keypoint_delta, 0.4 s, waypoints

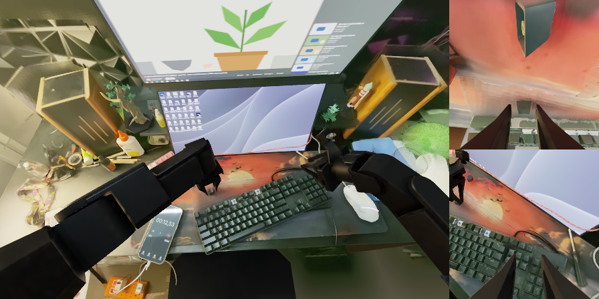R 227 492 246, -43 75 50, 75 0 66, 28. L -51 638 225, 16 92 -35, 91 0 42, 28. Base. Camera 655, -1 86 51, 100 1 0

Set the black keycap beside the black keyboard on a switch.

R501501500494498497501498503 L495485494505501509493506515 B500500500
